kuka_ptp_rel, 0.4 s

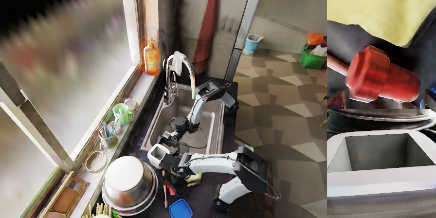R joints 47 133 58 67 -21 -2, 334 138 59, 38 92 -14, 92 -38 -1, 89. L joints -8 78 40 -40 -11 110, 244 299 38, 22 17 -96, -88 46 -12, 69. Camera 184 642 982, 19 -65 -74, -96 -28 0

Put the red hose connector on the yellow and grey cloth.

R: GRIP(48.9)
L: PTP_REL {A1 5.28, A2 -6.58, A3 -1.41, A4 -2.94, A5 6.98, A6 -7.46}
L: GRIP(69.1)
